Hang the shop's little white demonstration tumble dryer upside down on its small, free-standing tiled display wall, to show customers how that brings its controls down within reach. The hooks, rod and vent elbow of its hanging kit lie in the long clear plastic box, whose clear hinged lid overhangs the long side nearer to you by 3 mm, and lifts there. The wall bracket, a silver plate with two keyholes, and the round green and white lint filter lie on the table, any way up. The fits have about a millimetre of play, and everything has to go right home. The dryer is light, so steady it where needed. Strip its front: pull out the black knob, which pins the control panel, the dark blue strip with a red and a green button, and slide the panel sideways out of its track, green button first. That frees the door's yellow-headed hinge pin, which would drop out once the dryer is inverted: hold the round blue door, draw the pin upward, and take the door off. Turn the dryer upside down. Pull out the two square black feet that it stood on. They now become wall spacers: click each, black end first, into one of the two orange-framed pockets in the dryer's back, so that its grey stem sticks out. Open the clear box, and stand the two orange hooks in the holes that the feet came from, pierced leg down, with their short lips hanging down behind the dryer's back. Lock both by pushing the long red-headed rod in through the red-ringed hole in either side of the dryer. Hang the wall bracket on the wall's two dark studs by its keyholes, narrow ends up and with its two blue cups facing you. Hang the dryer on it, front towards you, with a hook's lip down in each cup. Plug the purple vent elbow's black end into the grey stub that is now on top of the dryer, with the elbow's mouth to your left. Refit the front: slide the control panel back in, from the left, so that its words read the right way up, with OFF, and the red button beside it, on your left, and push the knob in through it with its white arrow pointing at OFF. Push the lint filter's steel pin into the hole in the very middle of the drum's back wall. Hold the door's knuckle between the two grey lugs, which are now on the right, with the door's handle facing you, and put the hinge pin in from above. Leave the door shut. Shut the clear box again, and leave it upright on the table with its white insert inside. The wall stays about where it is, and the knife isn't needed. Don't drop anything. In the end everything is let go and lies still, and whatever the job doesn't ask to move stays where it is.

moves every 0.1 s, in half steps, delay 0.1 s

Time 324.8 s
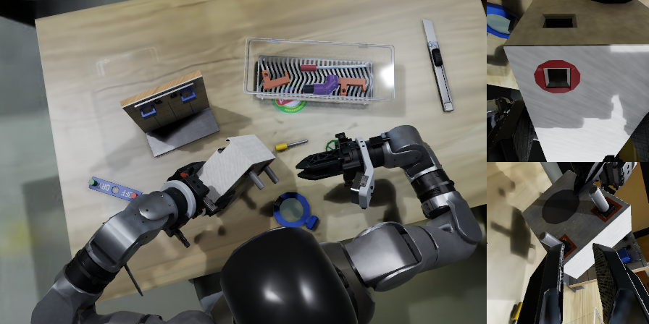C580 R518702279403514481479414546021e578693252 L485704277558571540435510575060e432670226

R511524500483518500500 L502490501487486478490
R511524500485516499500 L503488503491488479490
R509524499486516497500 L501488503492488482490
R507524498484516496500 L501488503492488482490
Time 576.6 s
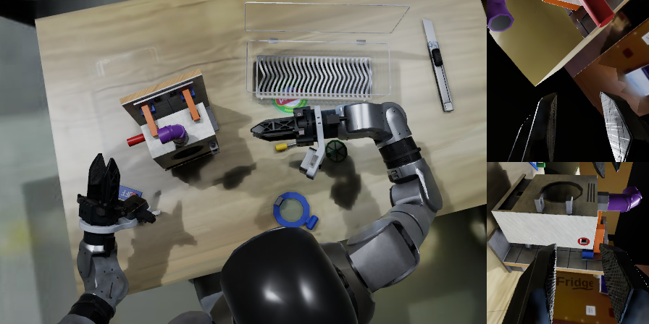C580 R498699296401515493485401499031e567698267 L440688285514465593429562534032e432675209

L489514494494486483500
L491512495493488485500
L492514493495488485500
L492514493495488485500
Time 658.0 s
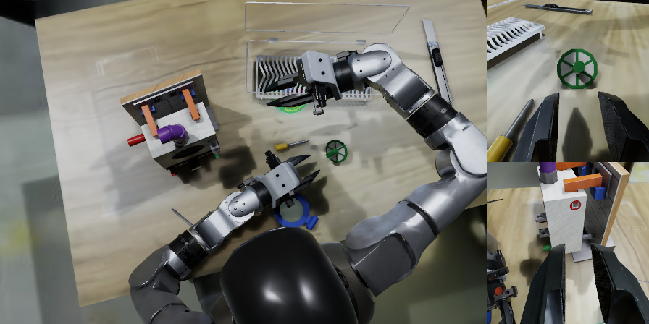C580 R504688308408535485485502599018e574668278 L530724287582526550552501414029e457705233

L504494501
L504494501
L504494501
L504494501
L504494501
L504494501
L503496503
L501496503
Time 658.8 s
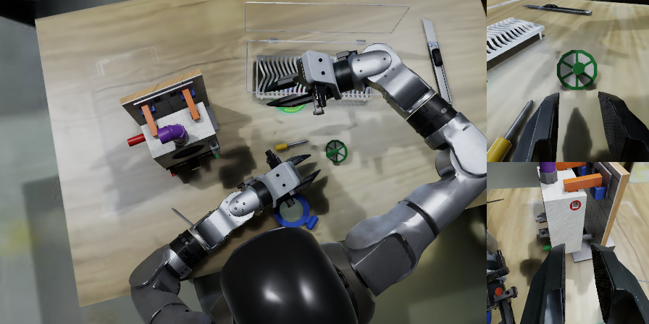C580 R504688308408535485485502599018e574668278 L530724287583526550551501414029e457705233

hold
hold
hold
L507500505500500500495
L514500507500502500495
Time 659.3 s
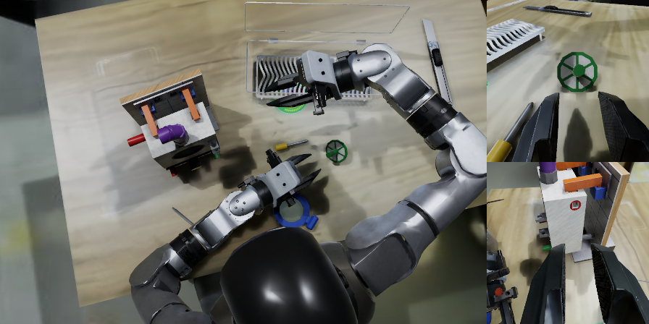C580 R504688308408535485485502599018e574668278 L530723287583526550551500414028e457705234

L517502511
L515504510
L514506507
L509504504
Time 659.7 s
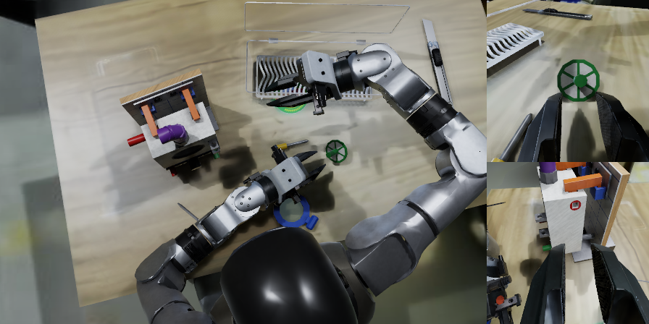C580 R504688308408535485485502599018e574668278 L533723289583525549551500414025e460705236

L507506505
L509508505
L511506504
L511506504
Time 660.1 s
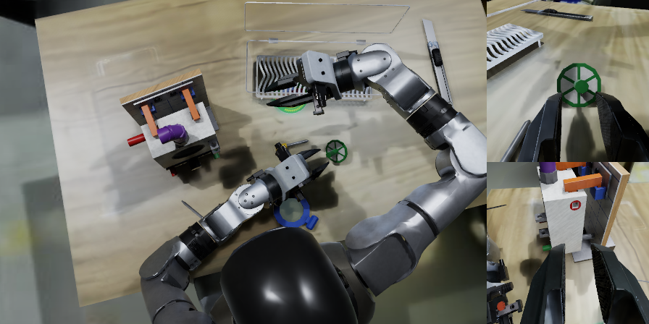C580 R504688308408535485485502599018e574668278 L534723290583525549551500414025e461705237

L509506504502502501500
L511506504
L509506504
L512506502
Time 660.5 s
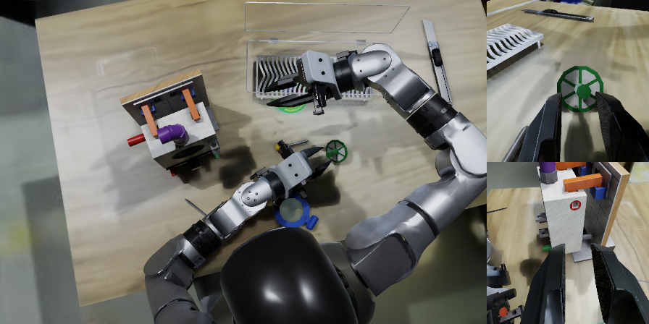C580 R504688308408535485485502599018e574668278 L536724291583525550551499414025e463705238

L512506502
L512504502
L512504502
L512506502
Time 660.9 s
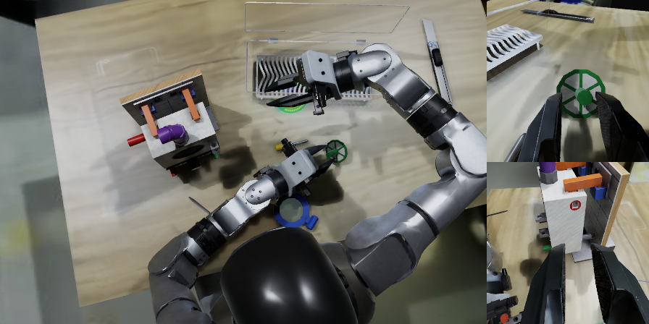C580 R504688308408535485485502599018e574668278 L537724292583525550551499414025e465705238

L510506502
L506504500
L503502499
L503502497
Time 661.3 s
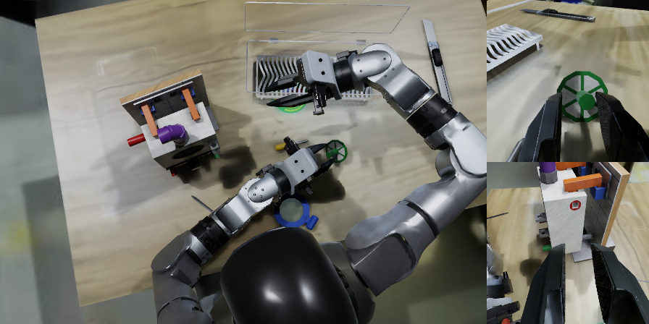C580 R504688308408535485485502599018e574668278 L538725293583525550551499414025e466705239

L503502497
L503502497
L503502497
L503502497
L503502497
L503502497
L503502497
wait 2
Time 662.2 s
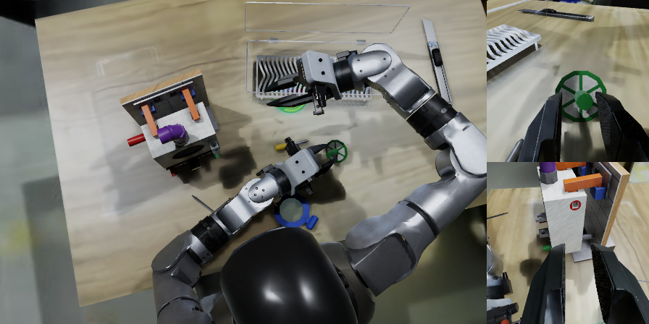C580 R504688308408535485485502599018e574668278 L539725292583525549551500414025e466705239

hold
hold
L500500500500500500476
L500500500500500500476
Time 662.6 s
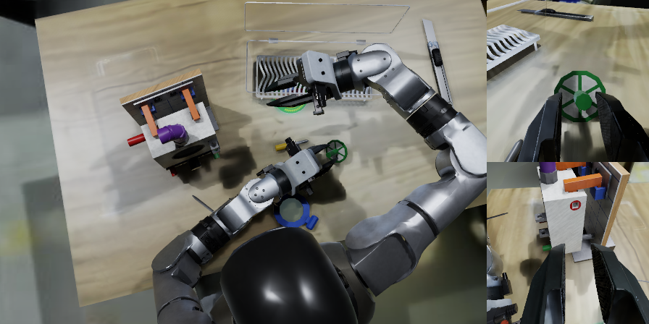C580 R504688308408535485485502599018e574668278 L539725292583525549551500414018e466705239

L500500500500500500489
L500500500500500500490
L500500500500500500490
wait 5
L496488500
L494476500502500501490
L490466498504500501491
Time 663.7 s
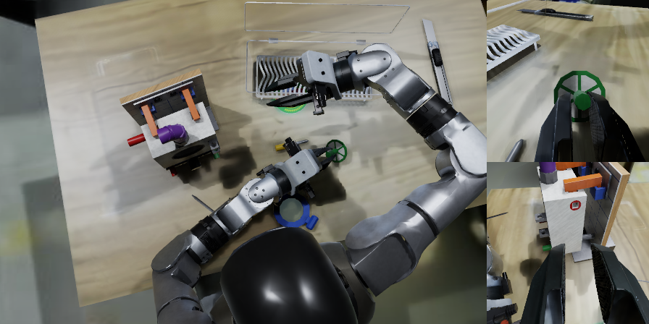C580 R504688308408535485485502599018e574668278 L539724292584525549550501413011e465705239

L489462500
L489462500504498500490
L491466501
L481476499507498503490
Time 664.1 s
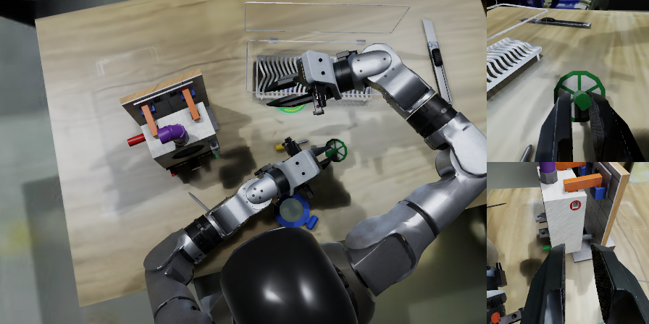C580 R504688308408535485485502599018e574668278 L538719291584525549549505413011e462704240

L473482498511500504491
L465486496514500507491
L468484494517500506491
L469482493517500506491
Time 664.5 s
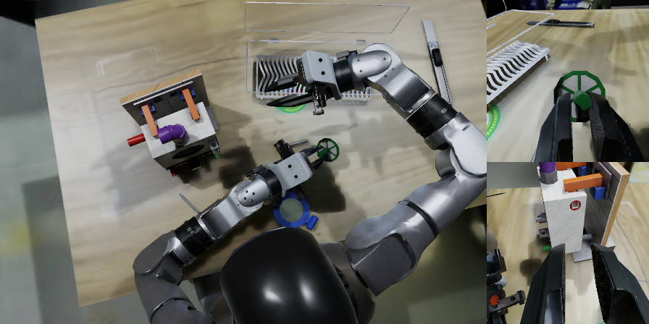C580 R504688308408535485485502599018e574668278 L533717291583526550549511414011e458702239

L479486494513500505491
L477486493513500505491
L475486493515500506491
L469484491516500508491
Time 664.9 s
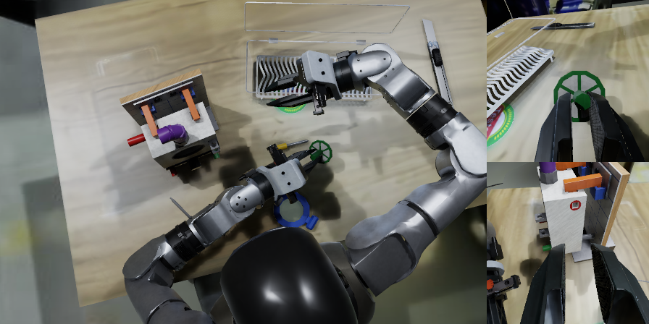C580 R504688308408535485485502599018e574668278 L529715289582524551548520414011e454701237

L467488490516500508491
L471484487517500506491e479496477
L474486490515500506491e483498477
L473484492514498507491
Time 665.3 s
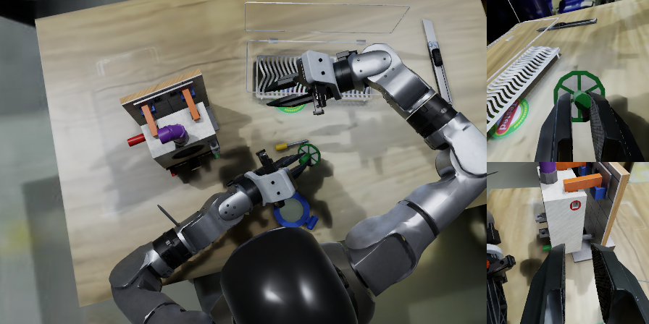C580 R504688308408535485485502599018e574668278 L524714287581524553546529416011e450700234

L468484494516496508491
L465486491516496508491
L465486491516496508491
L469482491517498506491
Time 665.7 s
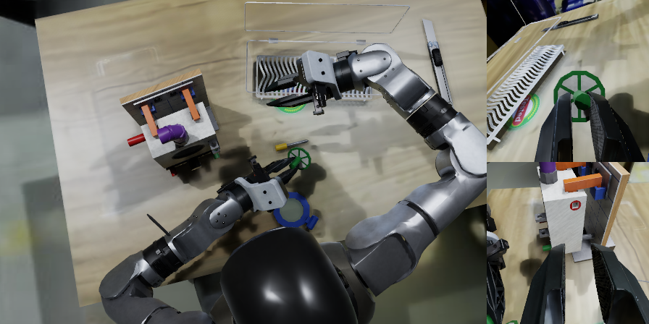C580 R504688308408535485485502599018e574668278 L519713285580524555544538419011e446698230

L471486491515496506491
L469486491515496506491
L467484490516494508491
L466484489516494508491
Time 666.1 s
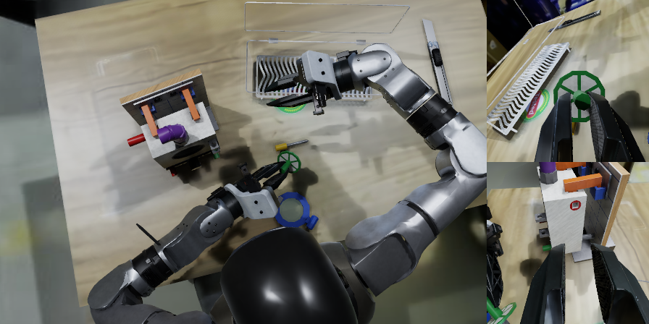C580 R504688308408535485485502599018e574668278 L514711283578524558543546423011e443696227

L468484488516496508490
L468484488517496506490
L471486491515494506490e488492470
R501504498 L473486492515494506490
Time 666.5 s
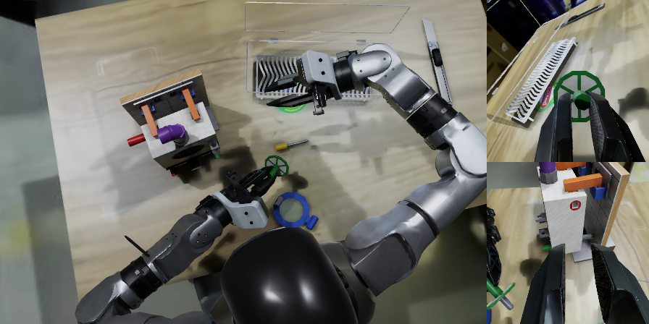C580 R504688308408535485485502599018e574668278 L509710280576523561542555427011e439693222

R500506496501502503500 L469486493516494508490
R500508494 L463486490517492511490
R499506491500502504500 L466488489517492511490
R499504491 L468486488518492509490
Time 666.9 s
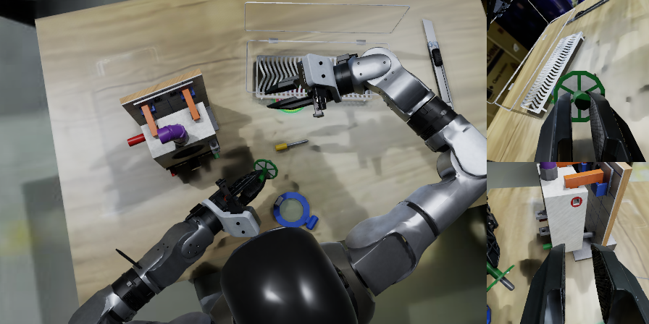C580 R504690307407534486486502599018e575669277 L504709279573522565541563434011e437691217

R500502494500502504500 L478488492513496505490
R500502494 L475488493513494505490
R501504492501504503500 L471490491514492507490
R500506489499504504500 L463492490517488511490
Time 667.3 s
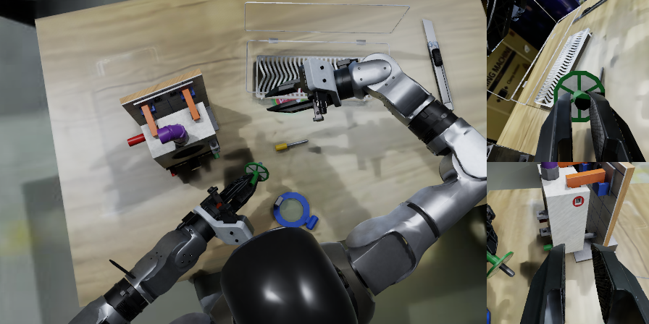C580 R504691306406533487487502599018e576669276 L500707277570519569540569440011e436688213

R500506489 L466490489519488511490
R498504493 L471490491516490508490
R499506491500502504500 L471490491515490510490
R500508489 L469490493517488511490
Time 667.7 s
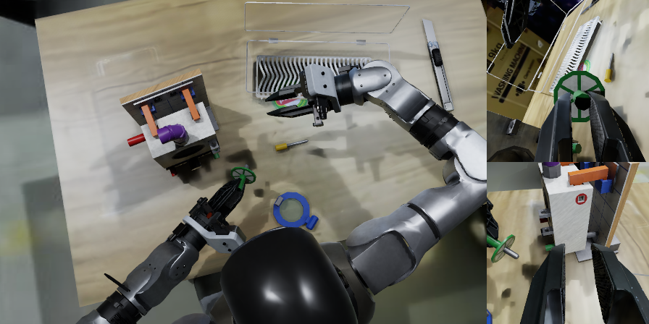C580 R504692305406531489489502599018e577669275 L495706275565517574539577449011e435684208

R500510487500504504500 L463492490519484511490e502486467
R500506489500504504500 L469492493517486511490e503490469
R500508487500504504500 L465492496521482512490
R499508487500504506500 L464490499522480515490
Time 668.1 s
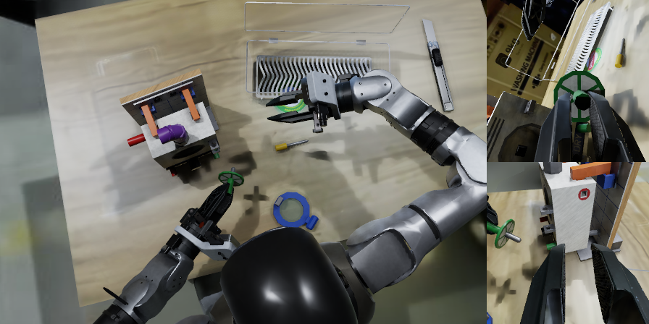C580 R505694303405529491491502600018e578669273 L490706274558513581538583460011e435682203

R499510485502504507500 L463496497520478514490
R499512485502504507500 L461496500522474517490
R500514483502504507500 L463498503522472517490
R499512485 L469498503519476513490
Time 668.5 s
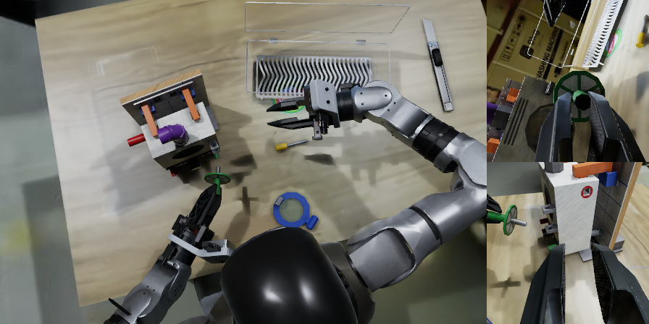C580 R505696301403526495495502600018e579670272 L484705274546506589536590475011e436682200

R500514483500502504500 L474500505517474513490
R500514483500502504500 L476504506515472512490
R500516483500504504500 L478504507515472512490
R500514483 L480506508513476511490
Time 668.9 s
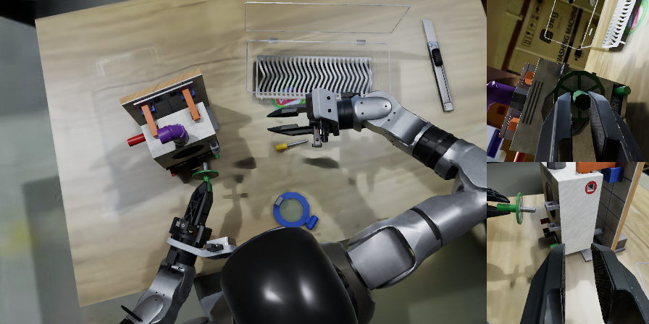C580 R505698300403523497498502600018e580671270 L480705275531499595533594490011e438686199

R500512483499502502500 L483506506511478511490
R500514483499502504500 L483510506507478509490e526534488
R499514485 L485510507505480508490e526532488
R499512487 L487506506505484508490
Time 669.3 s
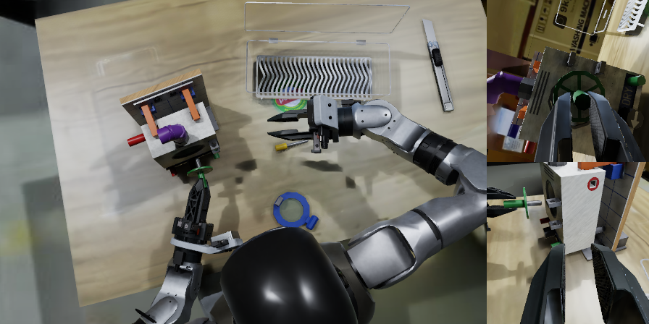C580 R505700298402521500500501600018e580672269 L478705277519493598530595500011e442692198

R500510487 L487504506503490510490
R500510487497500501500 L488506504500494506490
R500510487 L490508505
R500510487 L491506507501496503490
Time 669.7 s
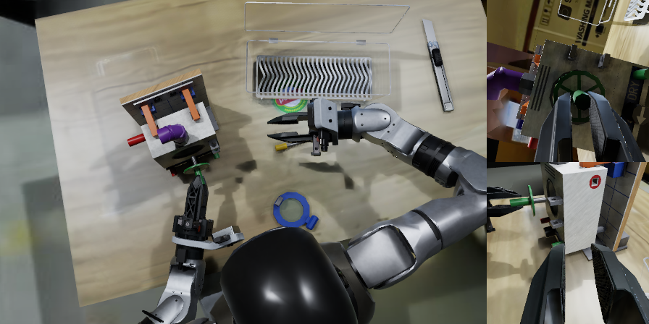C580 R505701298402520501501501600018e581673268 L477706279515492599527596504011e444695198

R500510487 L491506507
R500510487500500500500 L491506507499496502490
R499510487 L491504507
R499510485499500502500 L491504507499494502490
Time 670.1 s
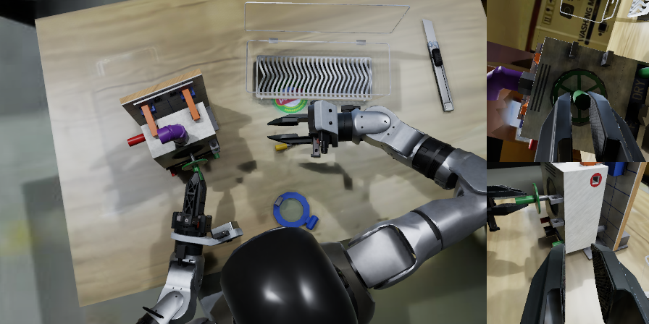C580 R505701297402519502502501600018e581674268 L476706280514490599526596506011e444696199

R499510485 L488506508499494502490
R501510485 L488506508499494502490
R500508487 L490506505
R500506489 L491506501
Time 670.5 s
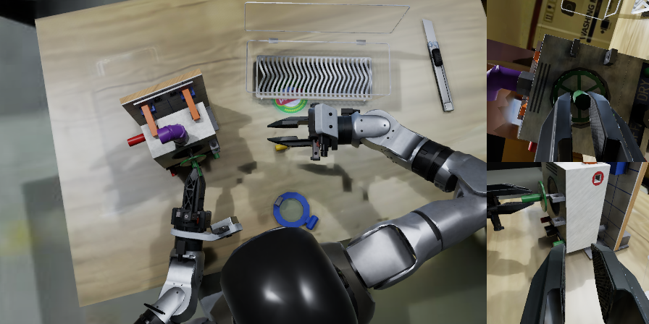C580 R505702296402518502503500600018e581674267 L476706282512489599525596507011e445697200

R500506489 L492506499
R500506489 L494504498
R500506489 L494504498
R500506489 L494504498
R500506489 L494504498
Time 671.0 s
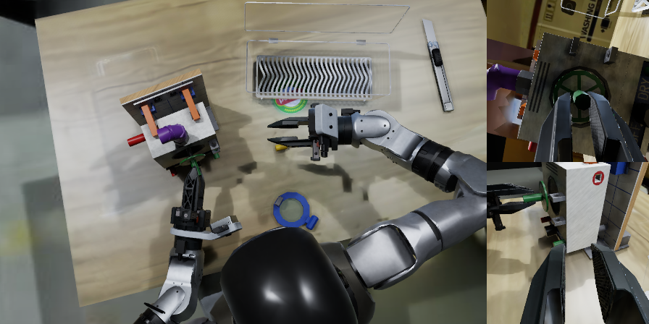C580 R505702296402518502502500600018e581675267 L475706282512490599525597507011e445698201

R498504493 L494504498
R500502496 L494504498
L494504498
L494504498
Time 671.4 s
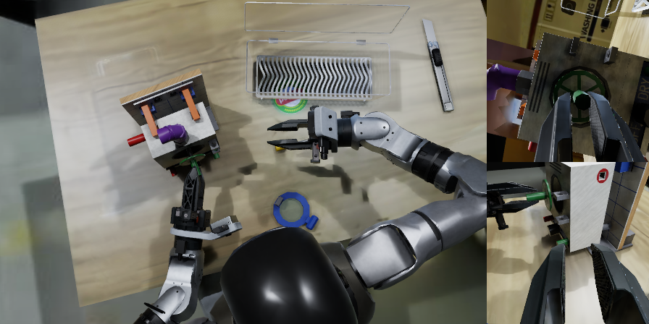C580 R505703295402518502502501600018e581675267 L475706282512490599525597507011e445698201

L494504498
L496504499
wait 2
L497504501
L496504505500498500490
L496504509502496501490
L498500512
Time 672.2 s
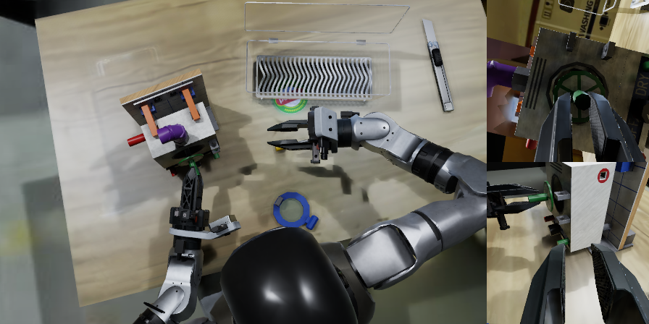C580 R505703295402518501502501600018e581675267 L474707283510490599525597507011e445698201

L496500511
L496500509502498501490
L496500509
L496500511
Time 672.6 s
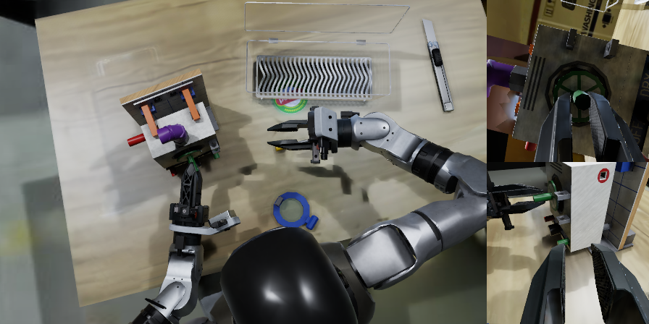C580 R505703295402518501502501600018e581675267 L474707285509489599524597508011e445699202

L494500511
L498500510
L498500510
L498498510
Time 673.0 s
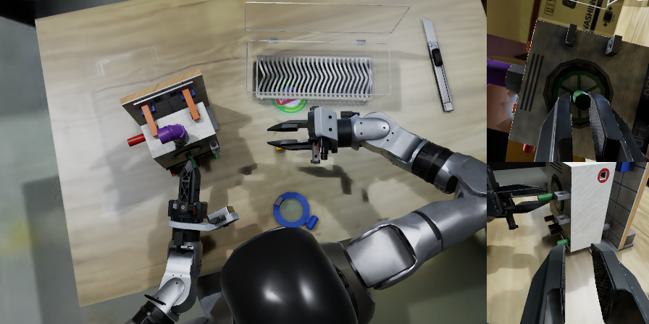C580 R505703295402518501502501600018e581675267 L473707286508489599524597509011e445699203

L497498507
L500498504
hold
hold
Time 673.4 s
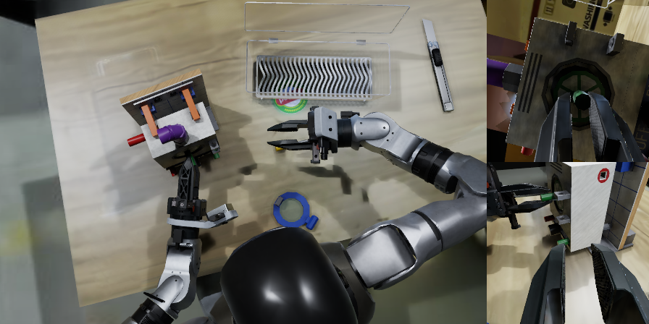C580 R505703295402518501502501600018e581675267 L473707287508489599524597509011e445699204

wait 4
L499498502501502498490
L499498504
L498498506
L496498505
L495500507
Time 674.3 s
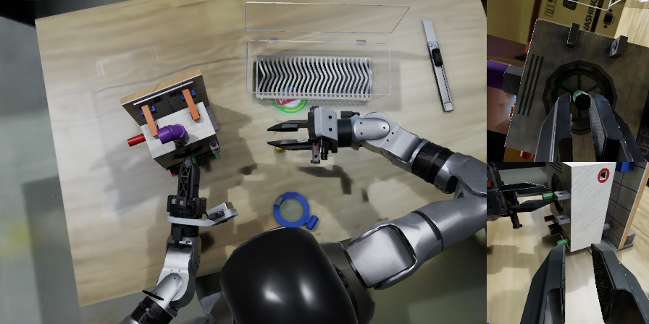C580 R505703295402518501502501600018e581675267 L473707288509489599525596509011e445700205

L497500507
L497500507
L497500507
L495500507
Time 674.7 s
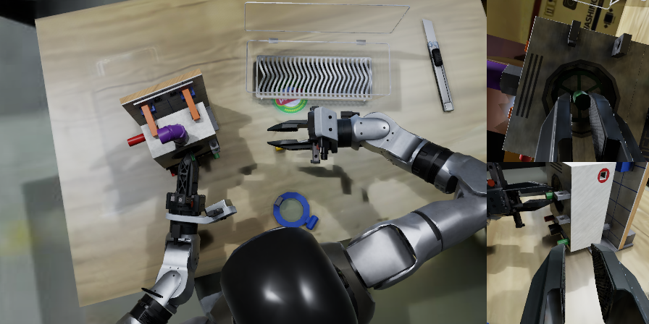C580 R505703295402518501502501600018e581675267 L472707289509489599525596509011e445700205

L495500507
L498500506
hold
hold
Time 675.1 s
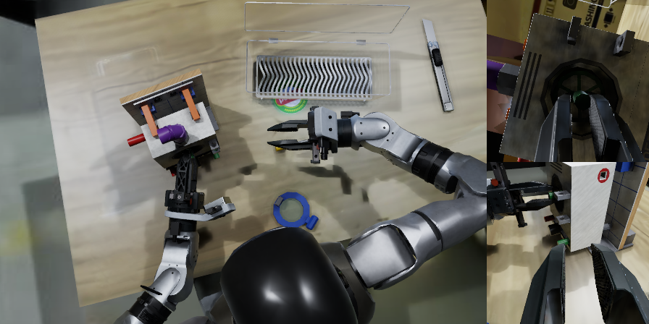C580 R505703295402518501502501600018e581675267 L472707290509489599525596509011e445700206

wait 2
L499500502
L496500505
L495500507
L495500507
L495500507
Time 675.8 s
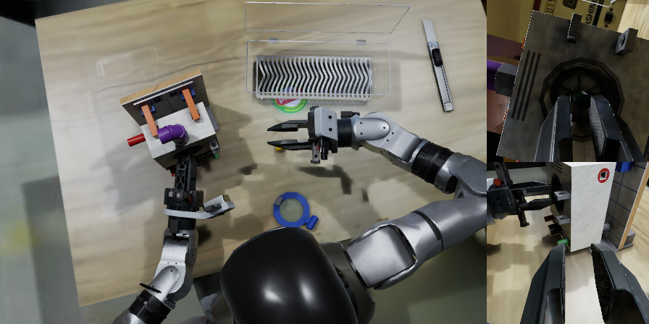C580 R505703295402518501502501600018e581675267 L471707291509489599525596509011e445700207

L497500507
L498500506
hold
hold
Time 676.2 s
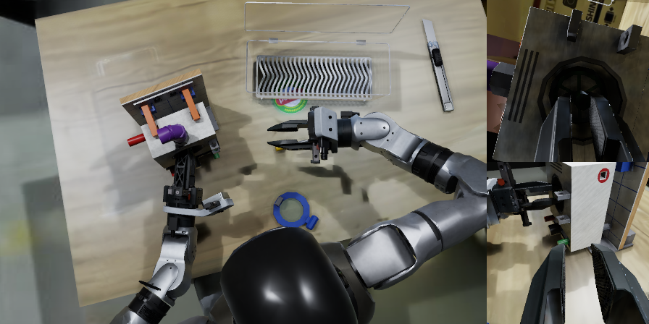C580 R505703295402518501502501600018e581675267 L471707292509489599525596509011e445700208

hold
L497498503
L496498505
L495500507
L497500507
L497500507
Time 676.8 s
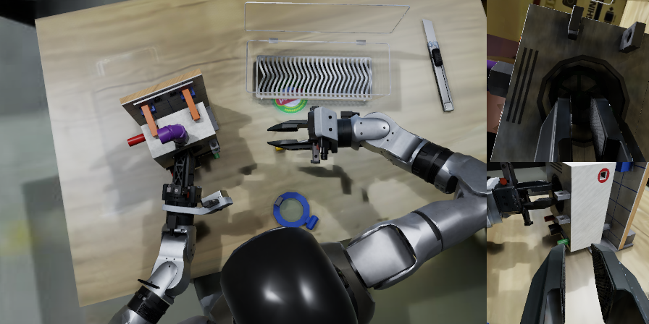C580 R505703295402518501502501600018e581675267 L471707293509489599525596508011e445700208

L497500507
L496500505
hold
hold
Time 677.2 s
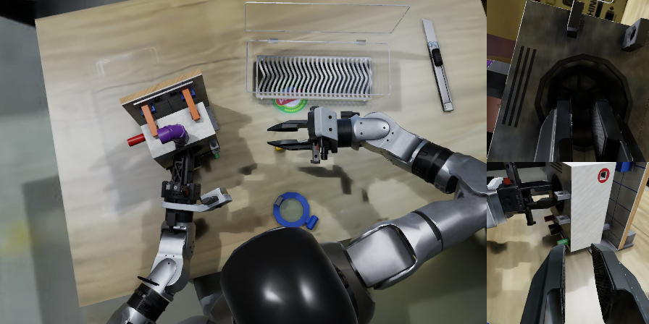C580 R505703295402518501502501600018e581675267 L470707294509489599525596509011e445700209

hold
hold
L497500503
L497500503
L496500505
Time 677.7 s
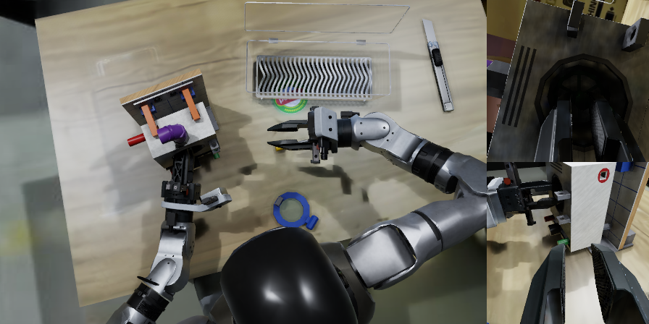C580 R505703295402518501502501600018e581675267 L470707294510489599525596509011e445700209

L496500505
L497500503
L497498503
L497498503
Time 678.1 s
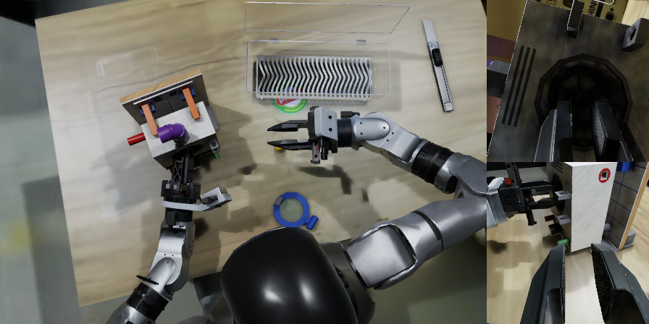C580 R505703295402518501502501600018e581675267 L470707295510488599525596509011e444700209

hold
hold
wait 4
L500500500502500501514
L500500500502500501507
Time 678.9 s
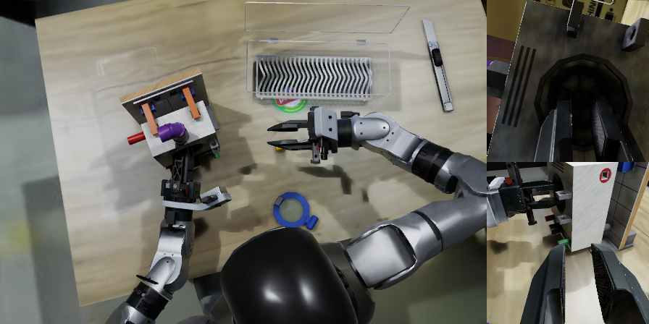C580 R505703295402518501502501600018e581675267 L470707295510489599525596508012e444700210

hold
hold
hold
hold
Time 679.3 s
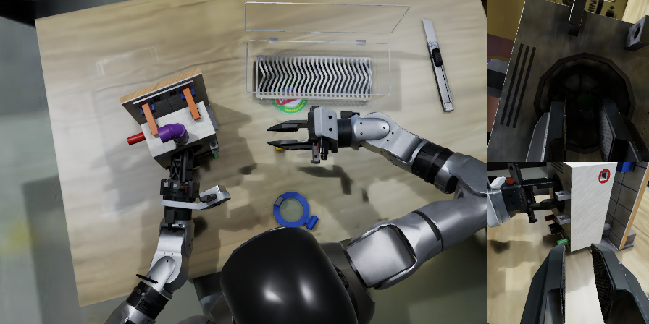C580 R505703295402518501502501600018e581675267 L470707295509489599525596509018e444700210

hold
hold
hold
hold
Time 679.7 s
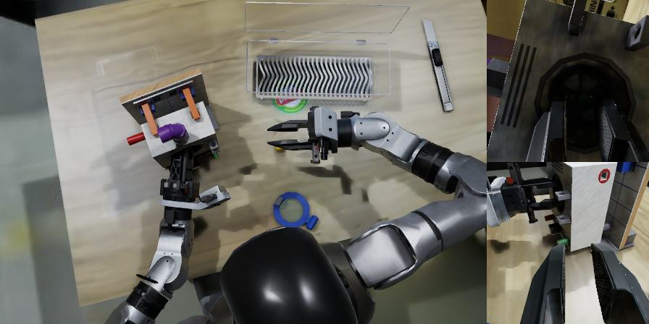C580 R505703295402518501502501600018e581675267 L470707295509488599525596509018e444700210

hold
R508504501501498492508 L500502489
R516508502504496484508 L500504478
R522510504508496479505 L499502470
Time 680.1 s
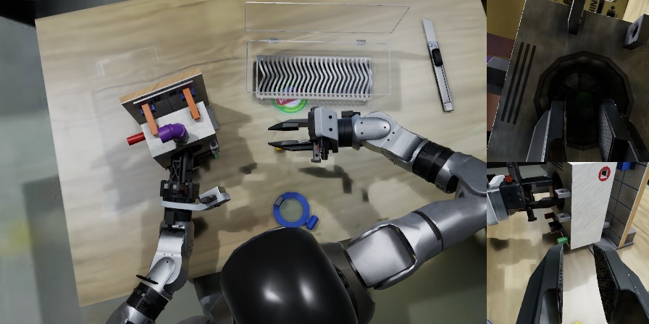C580 R506703295402521501501500600023e581673267 L469707294509488599525596509018e444700209

R522510504508496479500 L501500468
R522510504509498482500 L503498469
R525512503510502485500 L504498467
R520510503511502489500 L505498470
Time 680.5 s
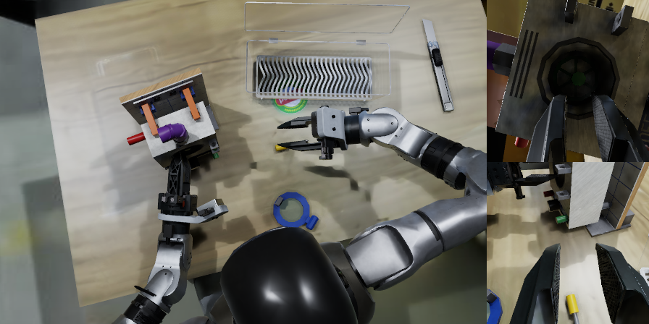C580 R511706295406534501499496600025e582667267 L468709289508489599525596508018e444698204

R518508504512502490500 L511498472498510499516
R518508504511502489500 L517500472492518499516
R521512506509504486500 L520502469487522500509
R521514506509504486500 L526504478482526497500
